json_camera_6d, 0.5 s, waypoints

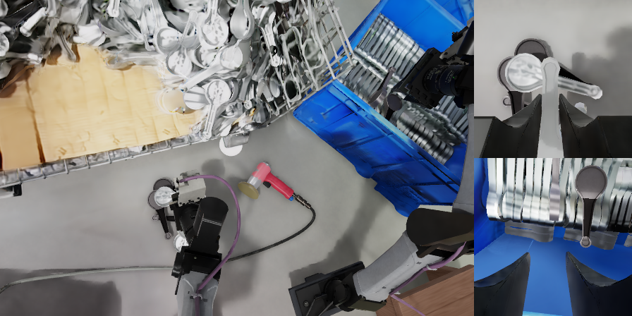R 403 -163 697, 6 -30 95, 84 53 11, 37. L -141 112 745, -40 -54 74, 92 -23 33, 18. Camera 873, 19 -18 -97
{"right": {"position": [0.403, -0.163, 0.697], "rotation": [0.537, -0.794, -0.285, 0.841, 0.529, 0.111], "gripper": 0.037}, "left": {"position": [-0.141, 0.112, 0.745], "rotation": [0.010, -0.810, -0.587, 0.916, -0.228, 0.330], "gripper": 0.018}}

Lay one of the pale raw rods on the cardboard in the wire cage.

{"right": {"position": [0.402, -0.162, 0.694], "rotation": [0.535, -0.793, -0.291, 0.841, 0.531, 0.102], "gripper": 0.036}, "left": {"position": [-0.131, 0.091, 0.723], "rotation": [0.017, -0.762, -0.647, 0.926, -0.233, 0.298], "gripper": 0.000}}
